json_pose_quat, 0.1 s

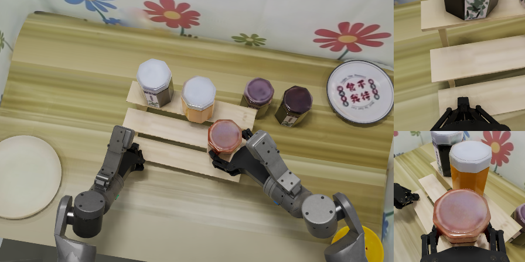R 389 26 175, 54 72 -44, 80 -61 0, 70. L 377 242 53, 73 -13 -67, -18 -98 0, 0. Camera 169 56 1042, 26 4 -96, 16 -99 0
{"right": {"position": [0.389, 0.026, 0.175], "rotation": [0.236, -0.760, -0.375, -0.475], "gripper": 0.070}, "left": {"position": [0.377, 0.242, 0.053], "rotation": [0.037, 0.909, -0.080, 0.407], "gripper": 0.000}}

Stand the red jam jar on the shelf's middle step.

{"right": {"position": [0.400, 0.027, 0.164], "rotation": [0.237, -0.757, -0.372, -0.483], "gripper": 0.056}}
